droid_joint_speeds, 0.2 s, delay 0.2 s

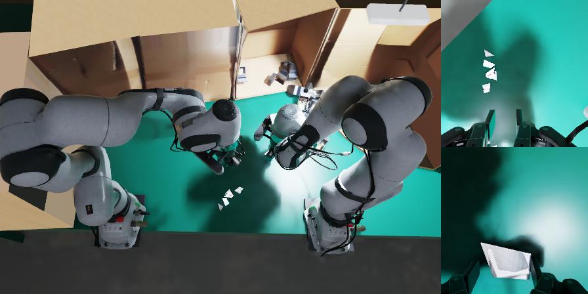R joints 18 4 16 -168 -10 171 -12, 264 -213 2, 1 0 -100, 83 -56 1, 68. L joints -75 -19 3 -146 1 128 149, 131 10 223, 0 0 -100, 67 74 0, 30. Camera -300 29 1284, 42 -1 -91, 2 -100 1

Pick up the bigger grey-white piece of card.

[-0.03, 0.01, 0.05, 0.00, -0.03, 0.02, 0.04, 0.37, 0.00, 0.00, 0.00, 0.00, 0.00, 0.00, 0.00, 0.66]
